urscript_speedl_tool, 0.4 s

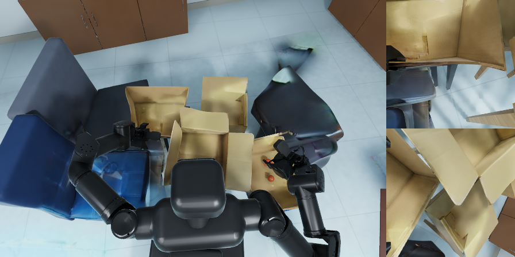R 372 1091 477, -38 69 61, 70 -21 68, 104. L -280 1223 653, 24 88 41, -14 45 -88, 5. Camera 1401, -1 87 50, 100 2 0

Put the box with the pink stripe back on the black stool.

speedl(in_tool([0.000, 0.000, 0.000, 0.00, 0.00, 0.00]), a=5) # right
rq_move(0) # right
speedl(in_tool([0.011, 0.005, 0.017, 0.00, 0.00, 0.00]), a=5) # left
rq_move(255) # left
